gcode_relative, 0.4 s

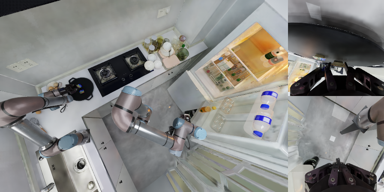R -33 -667 237, 18 -4 -98, 74 67 11, 1. L 569 336 33, 40 -80 -44, 85 51 -15, 50. Camera 69 -279 1114, 23 -13 -96, -19 -98 8

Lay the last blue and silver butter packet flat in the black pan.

T1 G91 G1 X-119.4 Y-37.8 Z-9.2 A-6.9 B-5.6 C12.8 S0.1
T2 G91 G1 X-9.9 Y17.1 Z48.0 A3.0 B-0.1 C-2.0 S62.0
